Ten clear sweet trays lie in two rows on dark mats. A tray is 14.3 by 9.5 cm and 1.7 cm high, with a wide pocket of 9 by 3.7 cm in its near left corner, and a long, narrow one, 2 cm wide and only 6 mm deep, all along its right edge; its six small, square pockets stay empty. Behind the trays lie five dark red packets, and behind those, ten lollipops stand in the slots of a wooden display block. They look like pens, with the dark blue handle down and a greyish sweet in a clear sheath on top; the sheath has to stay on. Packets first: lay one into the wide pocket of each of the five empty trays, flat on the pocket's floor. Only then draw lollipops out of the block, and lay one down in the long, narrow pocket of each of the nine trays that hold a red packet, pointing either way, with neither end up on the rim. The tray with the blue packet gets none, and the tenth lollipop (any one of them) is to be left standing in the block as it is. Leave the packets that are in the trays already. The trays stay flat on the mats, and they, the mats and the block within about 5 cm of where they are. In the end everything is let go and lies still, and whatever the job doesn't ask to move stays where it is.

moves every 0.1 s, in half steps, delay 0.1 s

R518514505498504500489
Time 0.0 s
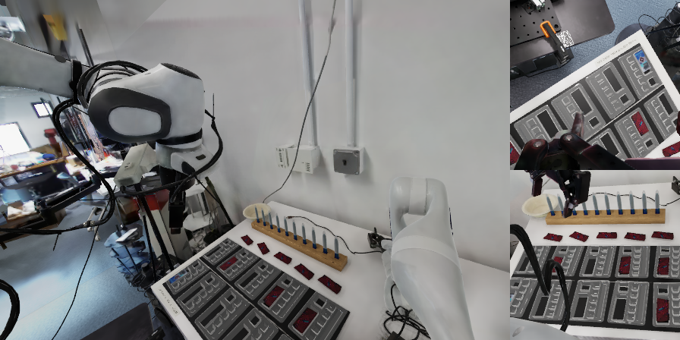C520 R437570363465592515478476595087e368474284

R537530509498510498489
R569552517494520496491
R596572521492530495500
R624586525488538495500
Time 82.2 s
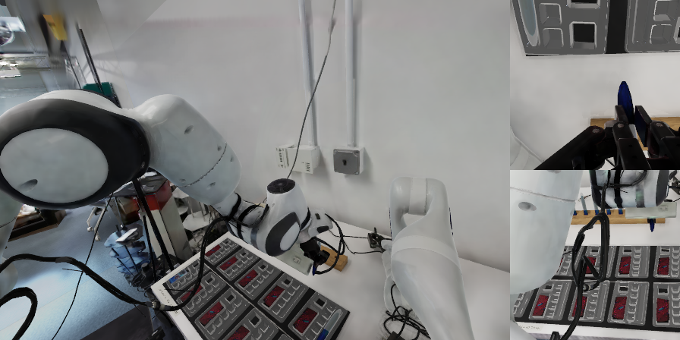C520 R524639381521596519430501572014e442505315

R417502364457494545490
R422506372459496545490
R426510375461496547490
R430514377461496547490
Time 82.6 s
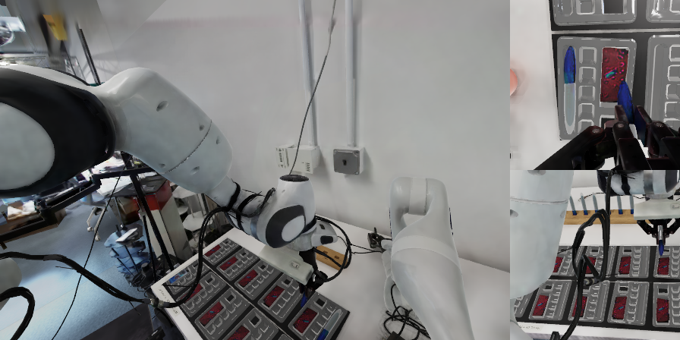C520 R511640357497600493430503571014e439500310

R441518378461496547490e517524517
R451522381461496547490e528540524
R460532395463496543490
R467542410467496541490
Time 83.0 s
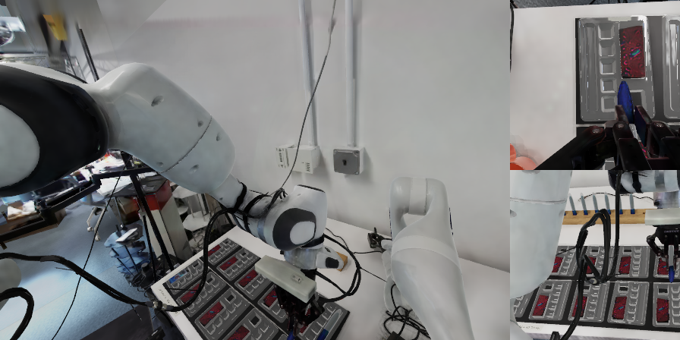C520 R498640334473591470430502571014e439500310

R477550430473496536490
R485554441474494532490
R497554458480494526490
R504552472484494521490
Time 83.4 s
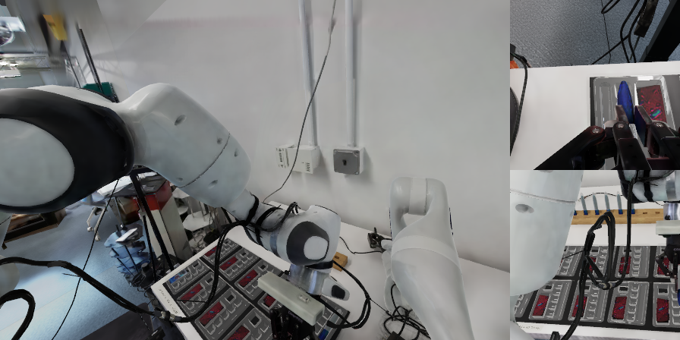C520 R490644319456578456430501571014e444506311

R509550485491494515490
R514548495497494508490
R516544503502494504490
R519542509502494502490
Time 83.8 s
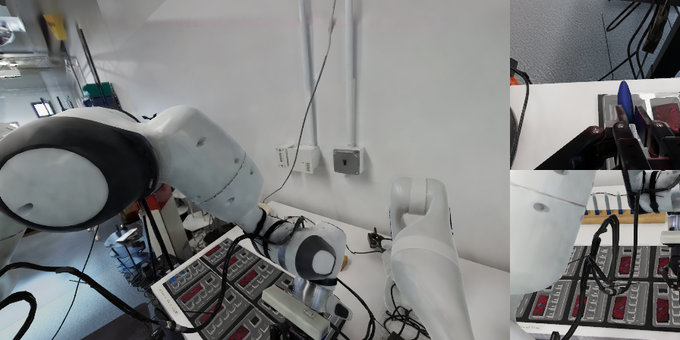C520 R488649313451572450430501571014e447512312

R521540514504494502490
R523540518506494500490
R524536520506494500490
R524532520506494500490
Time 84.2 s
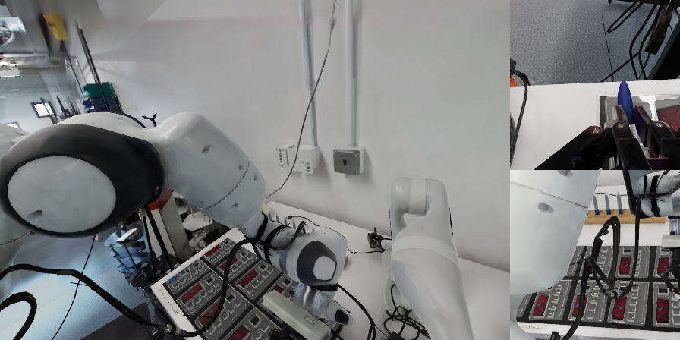C520 R488651312450571450430501571014e449514313

R524530520506494500490
R524528520506494500490
R524526520506494500490
R524526520506494500490
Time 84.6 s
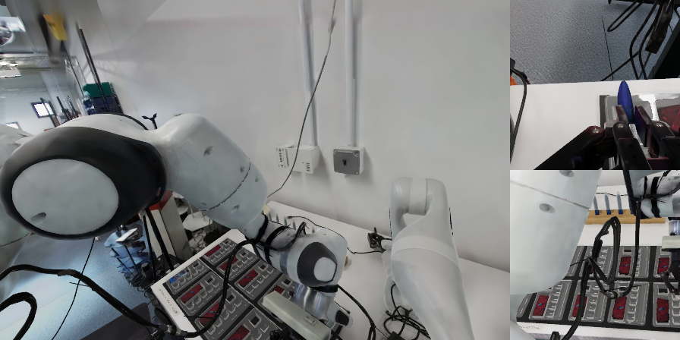C520 R488652312450571450430501571014e449515313

R519526519506496498490
R513520515
R507512510
R500504504
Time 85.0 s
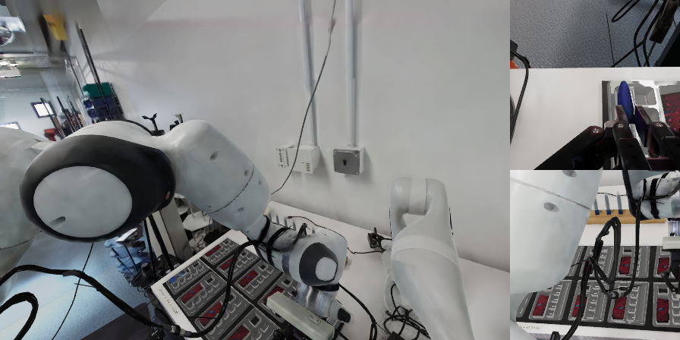C520 R491655314452572449427500569014e450517314

hold
R496496502
R494494502
R496494502
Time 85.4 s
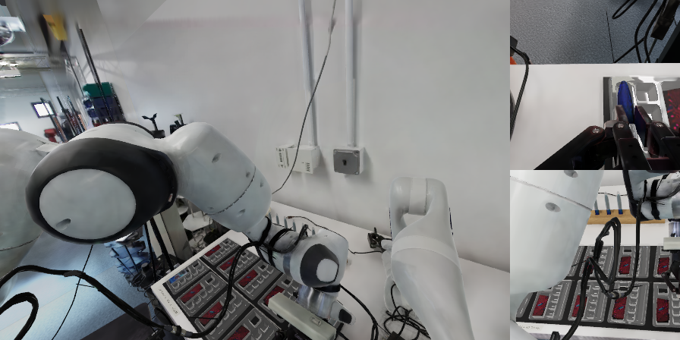C520 R491655314452572450428500569014e450518315

R496494500
R496494500
R498494500
R498494500
R498494498
R496496498
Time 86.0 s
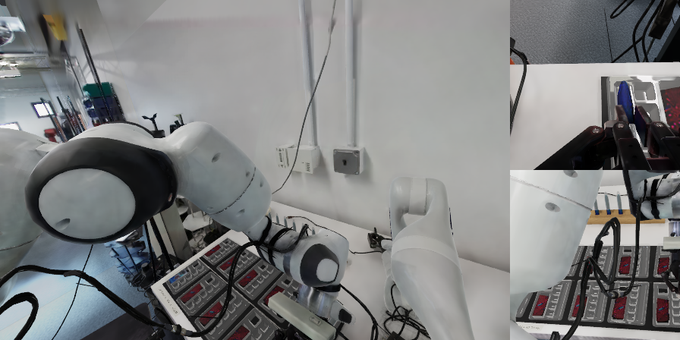C520 R491655315452573451428500569014e450517315

R496498498
R494498498
R494500498
R494500498
R496498498
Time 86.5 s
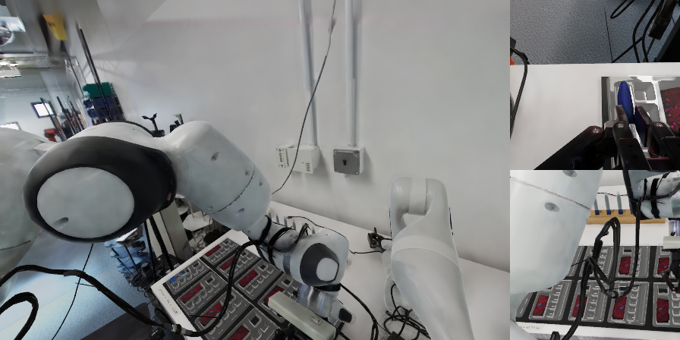C520 R491655315452573451428500569014e450517315

hold
hold
hold
hold
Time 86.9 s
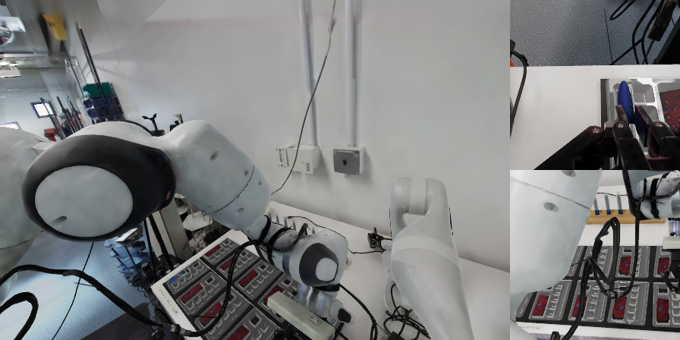C520 R491655315452572450428500569014e450517315

hold
hold
R500502502500500500522
R500502502500500500522
R500502502500500500522
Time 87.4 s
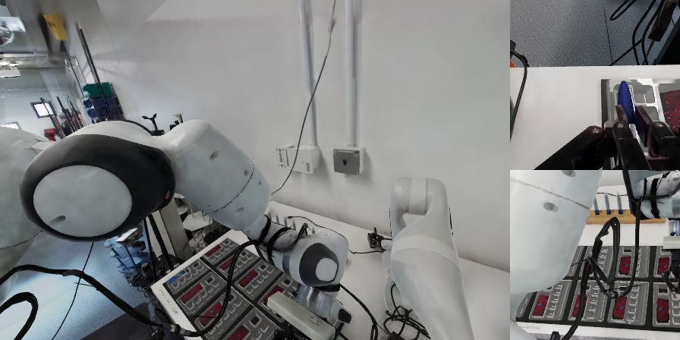C520 R491654314452572451428500570018e450517315

R500502502500500500514
R506488520504500496506
R511474537509500491500
R521462571521500480500
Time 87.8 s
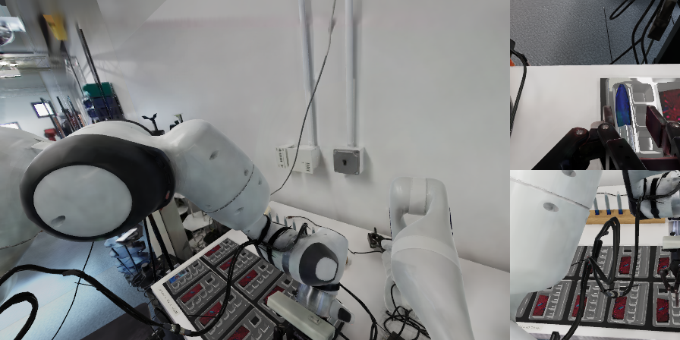C520 R491654316453573451428500569037e449516314

R530452598530500470500
R533450622539502461500
R532452634543502455500
R531460640545504452500
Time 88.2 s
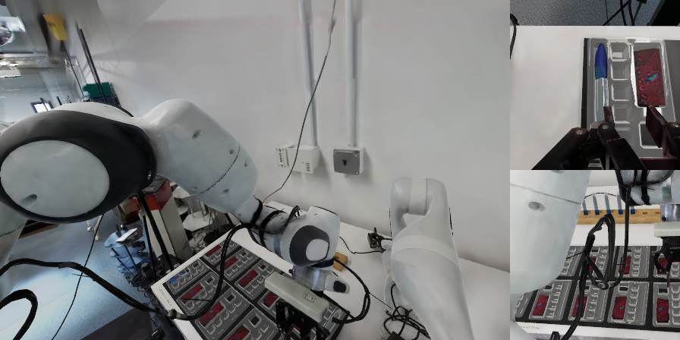C520 R497650331465587464427499568037e445509314

R529468642545506452500
R529478642546506452500
R531484644546506452500
R533490644547506454500
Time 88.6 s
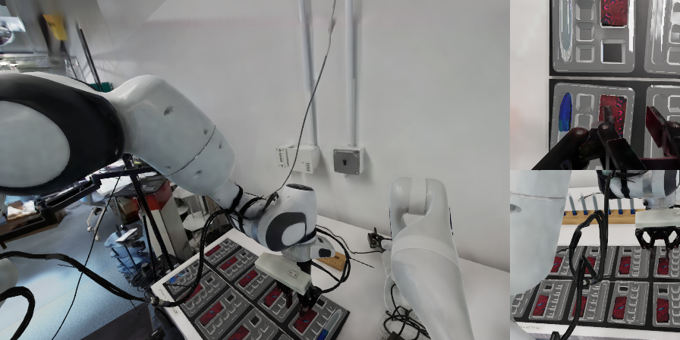C520 R504645355489599488427500568037e439501313

R535494644547506454500
R541498645547506454500
R544504649547506454500
R550514653547504454500
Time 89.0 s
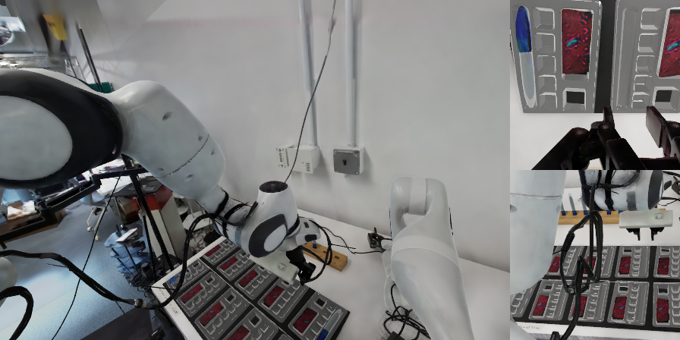C520 R511642377514598514428500570037e438501315

R556526654545502454500
R561538648543502455500
R569546645541500457500
R574552629537500461500
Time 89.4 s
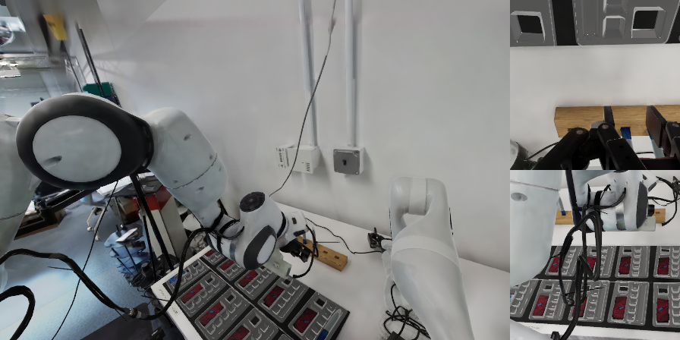C520 R517641397536585537429500571037e439508325

R575556613533500465500
R573556589522500474500
R568554573513500483500
R559548562507500489500
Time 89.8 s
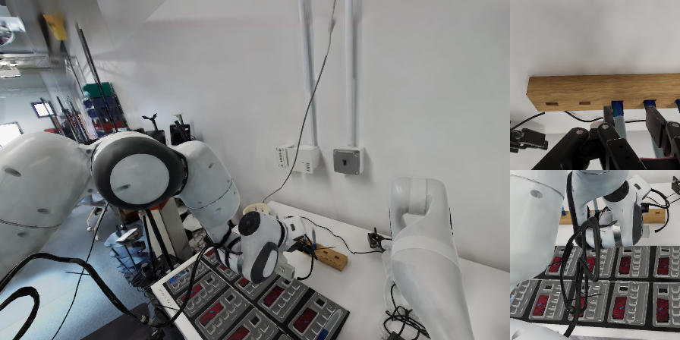C520 R525645410548572549429499571037e443523335

R552538556504500494500
R542534549
R531534544
R523536540
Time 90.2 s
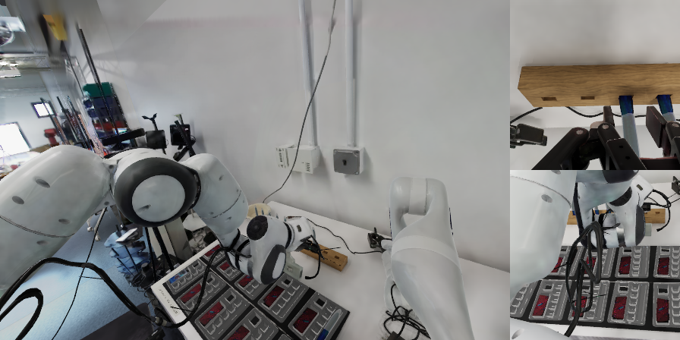C520 R531648415551569551430500571037e445531337

R517536537
R511534533
R506530528
R502528524
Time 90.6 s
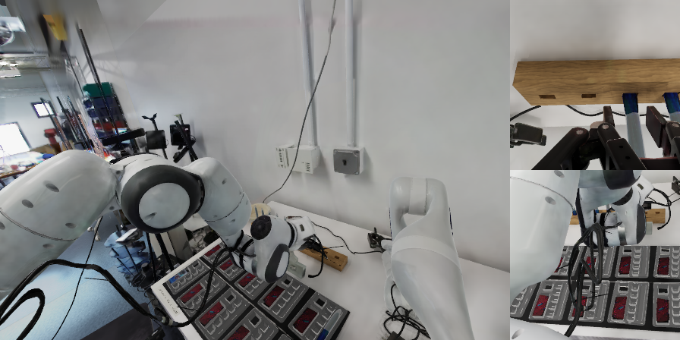C520 R534649417552568551430500571037e446534337

R500528522
R498528520
R498528520
R500524520
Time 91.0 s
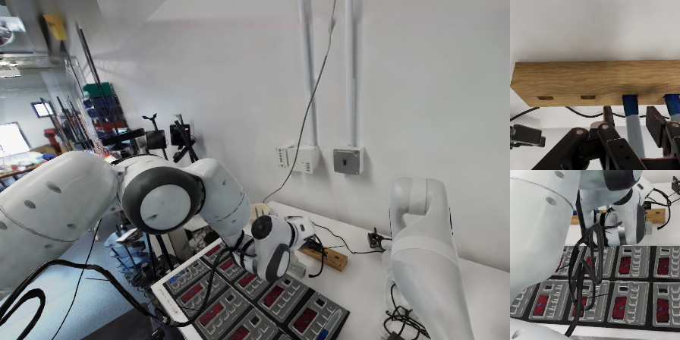C520 R534650418551569551430500571037e446535338

R503516514
R504508506
R506500500
R506496496
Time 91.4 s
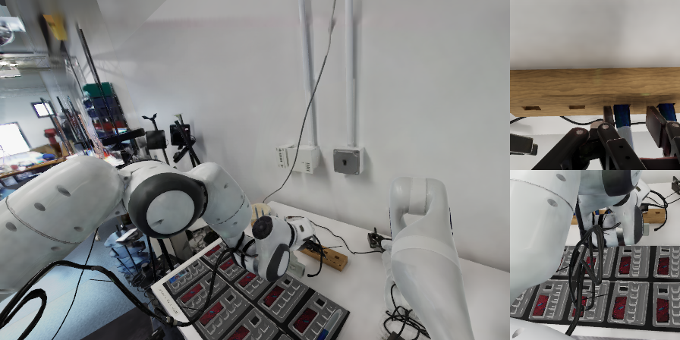C520 R533653421551569551429499571037e446538339

R504496494
R500496496
R496498496
R496498498
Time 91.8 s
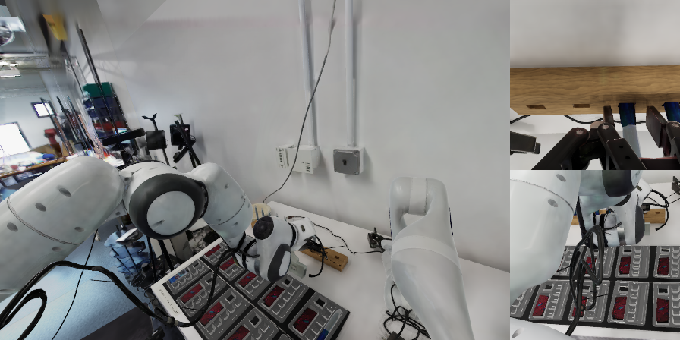C520 R535653420551569551430500571037e446538339

R496498498
R496498498
R496498496
R498498496
R498498496
R498498496
R496498496
R496498496
R496498496
R496498498
R498496498
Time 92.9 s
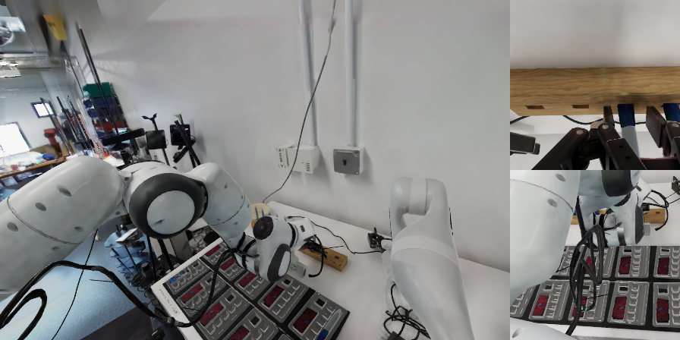C520 R534653420551569551429500571037e445538339

R498496498
hold
hold
hold
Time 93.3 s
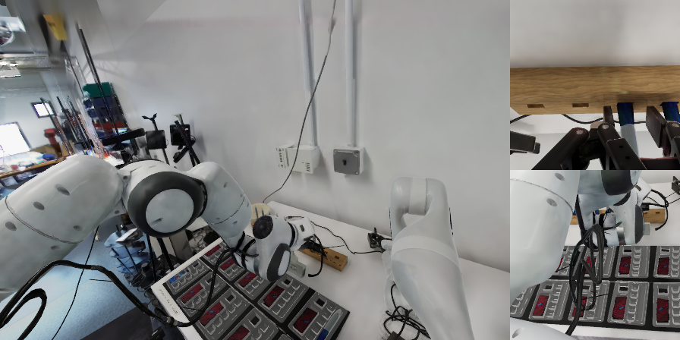C520 R534652420551569551429500571037e445537339

hold
hold
hold
R502500500500500498463
R502500502500500498463
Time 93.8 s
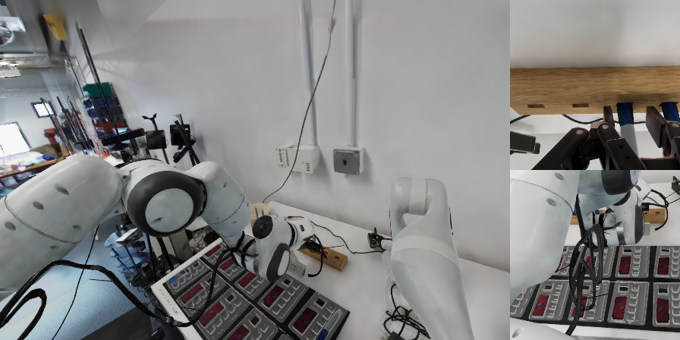C520 R534652420551570551429500571035e445537339

R502500502500500498466
R502500502500500498475
R500500502500500498484
R500500502500498500485
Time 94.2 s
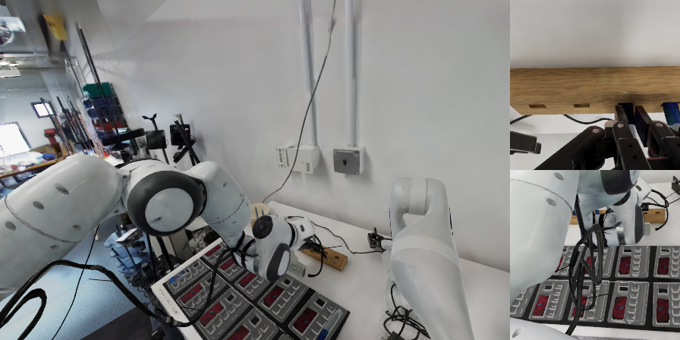C520 R534652420551570550430500571014e445537339

R500496502500498500485
R500494502500498500485
R500482502
R500468502
R500456502
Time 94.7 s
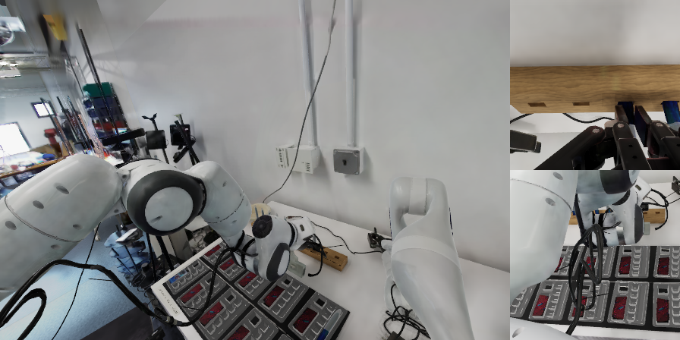C520 R534652420551570550430500571014e445537339

R500444502
R500440500
R498442500
R478448480489498513490
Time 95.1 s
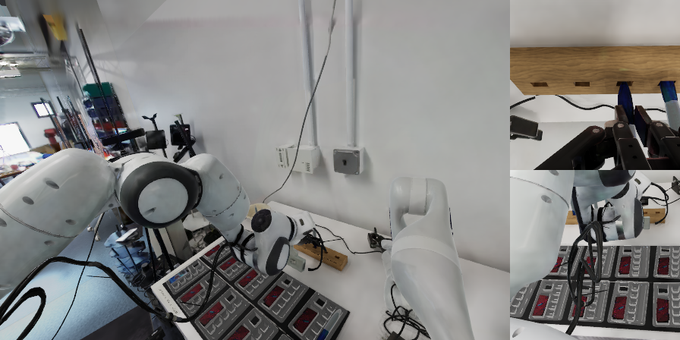C520 R535645421552569551430501571014e444532339

R461456461478498524490
R441466438467498537490
R428468421457498545490
R423472410452498552490
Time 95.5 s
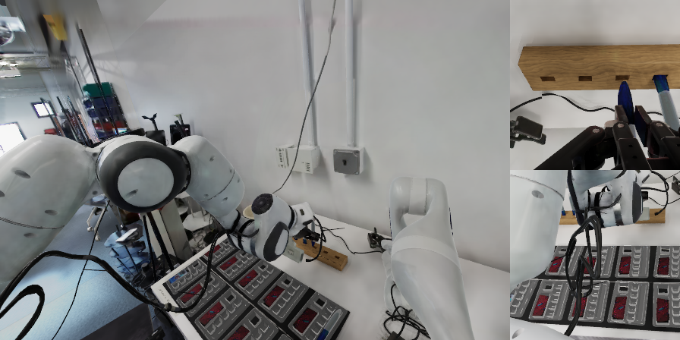C520 R531641417544579542430501572014e442522335

R420476404450496552490
R424482403450494552490
R429490405452492550490
R437500407454492550490
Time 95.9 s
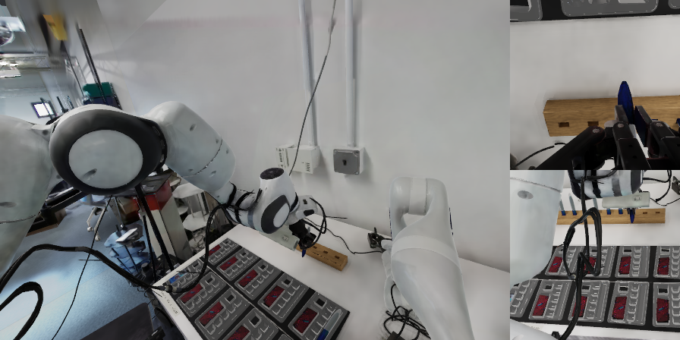C520 R520639403520596518431501573014e439510328

R445504414454494552490
R454508421456496552490e521534510
R462512427456496552490
R471522432458496551490
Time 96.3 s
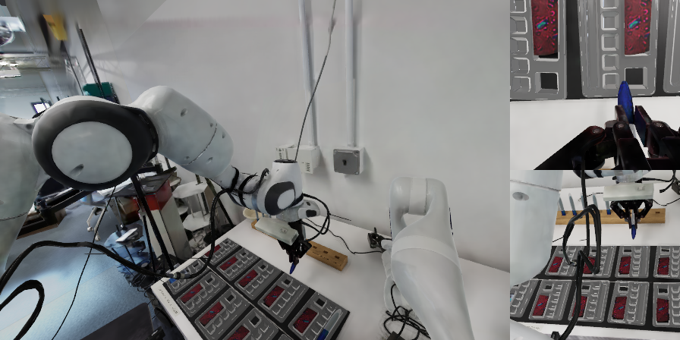C520 R508639387494599491431502572014e439508326

R477534436456496552490
R483550437456496552490
R487558441458498551490
R496566452461498545490
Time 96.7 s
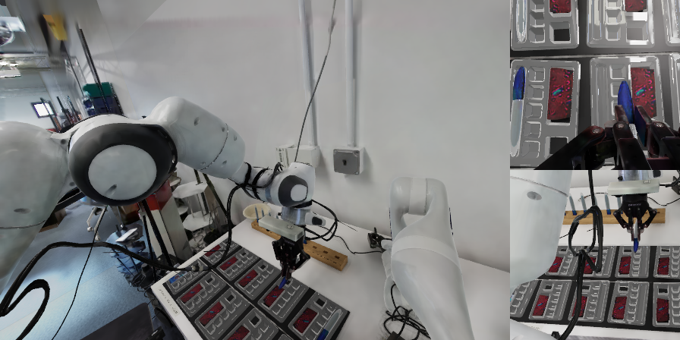C520 R500640374469589467430502571014e442517330

R503568462467498541490
R512566475478498528490
R517562485487498517490
R521552492495500508490
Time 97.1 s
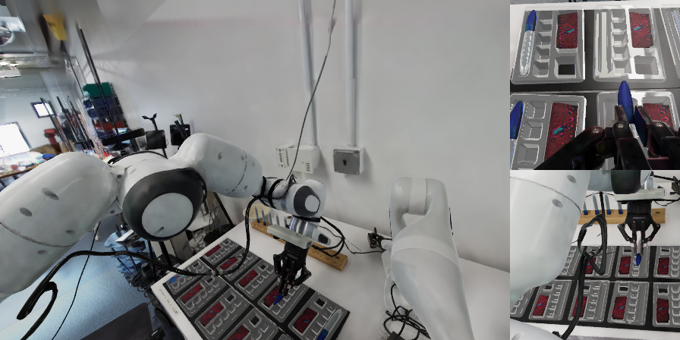C520 R496647366453574453430501571014e447535335

R524540494
R526530498
R524526498
R522520498
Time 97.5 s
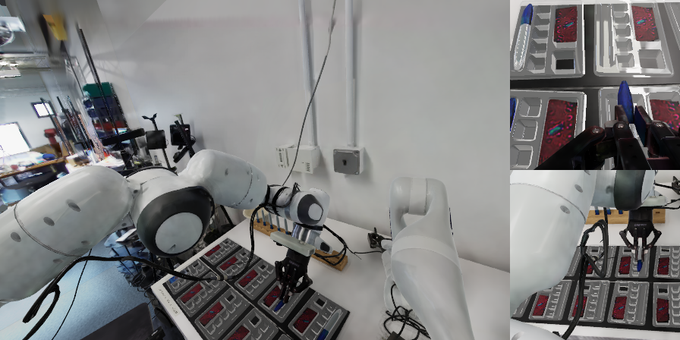C520 R496652366451572452430500572014e449543336

R520516496
R520512496
R520510494
R520510494
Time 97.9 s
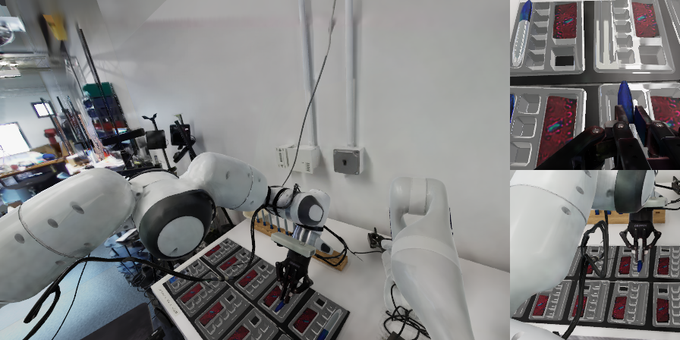C520 R496653366451572452430500572014e449545337

R518510495
R518512497
R516508499
R514502501
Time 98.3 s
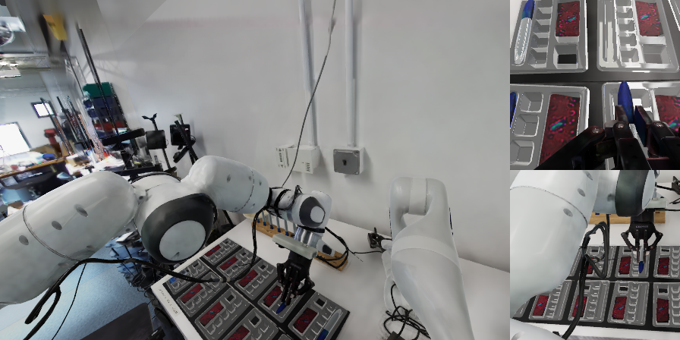C520 R497655366450572451430500571014e449547337

R510498501
R506496500
R502496498
R500498496
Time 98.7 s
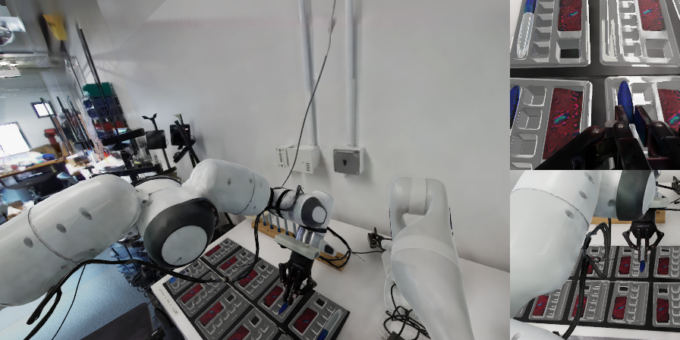C520 R499655366450572452430499571014e449549337

hold
hold
R496498498
R496498500
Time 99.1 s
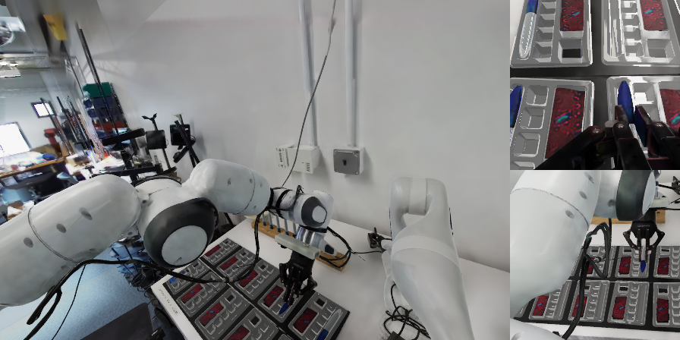C520 R499655366451572452430500571014e449549337

R496498500
R496498500
R496498500
R496498500
R496498500
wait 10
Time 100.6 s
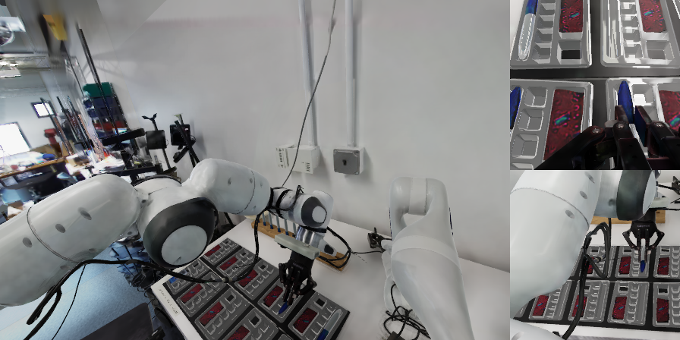C520 R498655366451572452430499571014e449548336

R500500500
R502502498
hold
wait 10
R502502502500500500522
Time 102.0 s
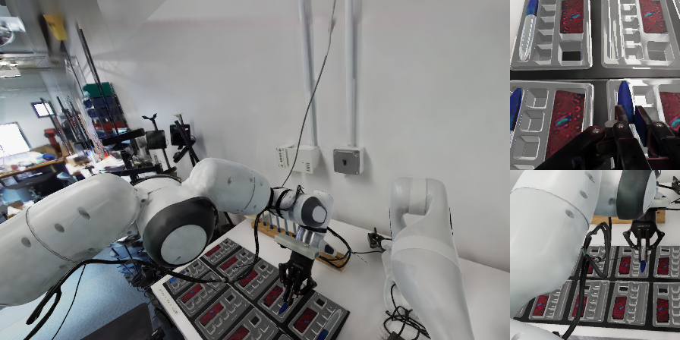C520 R498654365450572452430500571014e449548336

R502500502500500500522
R500500502500500500522
R500500502500500500514
R505484516507500491506
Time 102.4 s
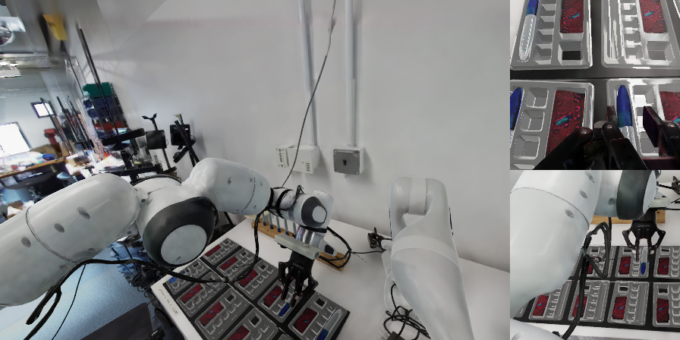C520 R498655365451572452430500571034e449547336

R508466529515500485500
R510452549528500472500
R505438564537502463500
R497436570545502456500
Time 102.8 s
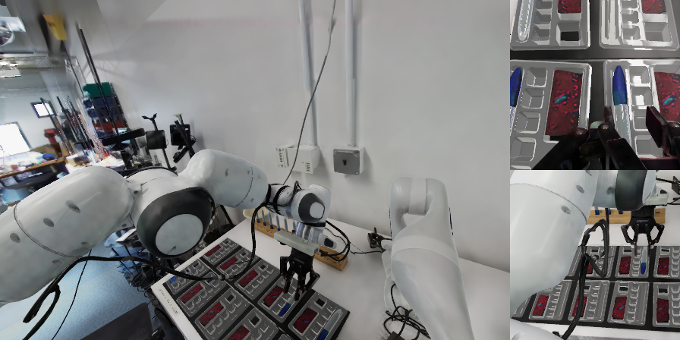C520 R503653372459581459429500570037e448540335

R489440567547502456500
R483452563547502456500
R481464562547504456500
R487476563547504454500
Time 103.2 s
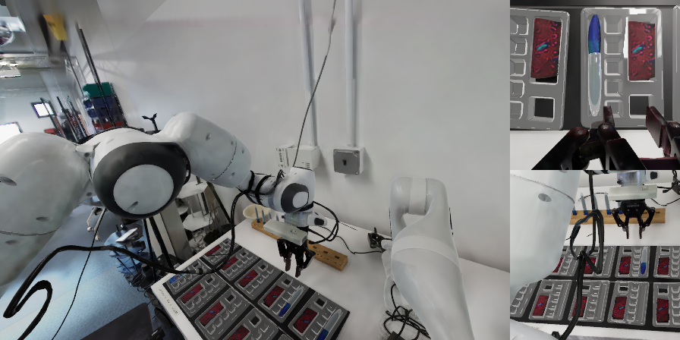C520 R507646387482596481428500570037e444520331

R493482565547504454500
R501488566547502454500
R507492568547502454500
R517498569546502452500
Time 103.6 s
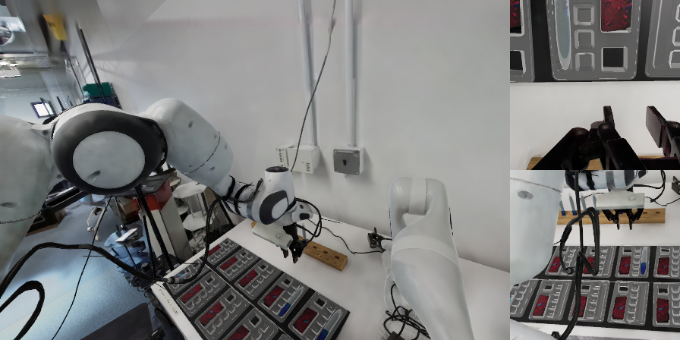C520 R508644400506600507429499570037e439510329

R523502570545502452500
R533508570544502450500
R540518573544502450500
R550530572545502452500
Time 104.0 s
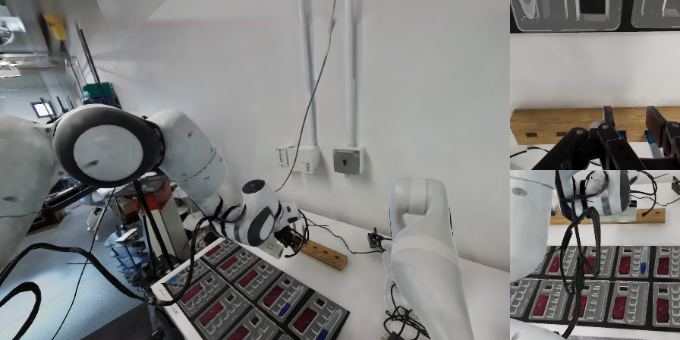C520 R511643411530590532429499570037e437511333

R558540572545502452500
R563544563531502464500
R571544559520502472500
R570536553511502483500
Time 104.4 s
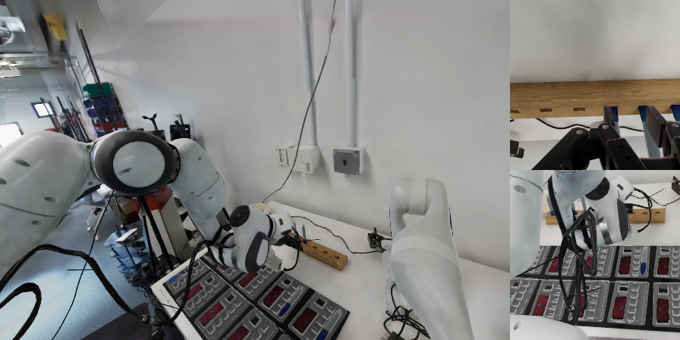C520 R515647420546574549429498570037e435523344

R570524549505502488500
R563516539503504492500
R555516532502504494500
R546520523
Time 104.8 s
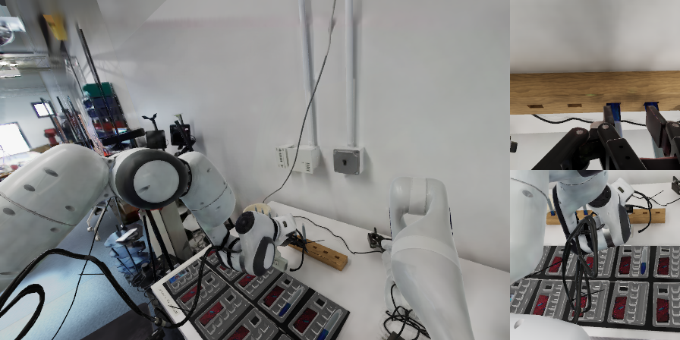C520 R520649426549570552428499570037e437531347

R541522517
R535522511
R533520508
R528518504
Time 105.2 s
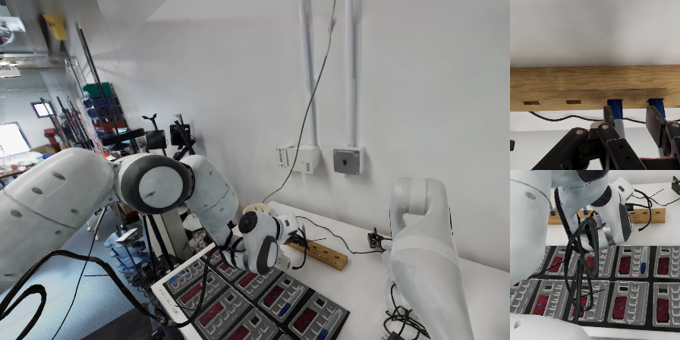C520 R522650428550569553428499570037e438534347

R526516502
R526516502
R524514502
R522512502
